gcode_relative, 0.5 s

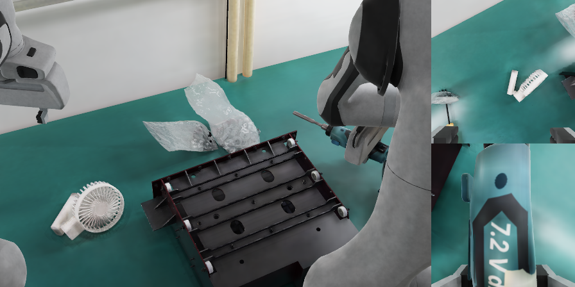R 502 -379 100, -4 -6 -100, 84 -55 0, 45. L 334 303 321, 0 2 -100, -4 -100 -2, 78. Camera -364 -92 991, 70 4 -72, 6 -100 0

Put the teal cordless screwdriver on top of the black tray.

T1 G91 G1 X-9.6 Y10.7 Z28.8 A0.0 B0.1 C0.0 S0.0
